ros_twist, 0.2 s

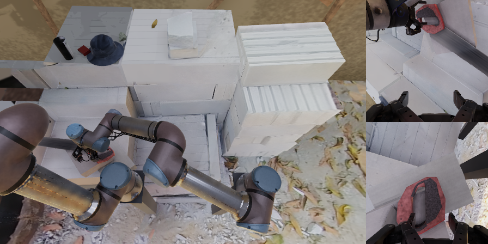R 204 546 401, -1 1 -100, -94 -33 1, 66. L 283 760 616, 64 -33 -69, -25 77 -59, 87. Camera -199 48 1537, 49 -1 -87, 2 -100 2

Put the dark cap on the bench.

right_twist: {linear: {x: 0.029, y: -0.013, z: 0.013}, angular: {x: 0.00, y: 0.00, z: -0.03}}
right_gripper: {position: 0.066}
left_twist: {linear: {x: 0.000, y: 0.000, z: 0.000}, angular: {x: 0.00, y: 0.00, z: 0.00}}
left_gripper: {position: 0.087}
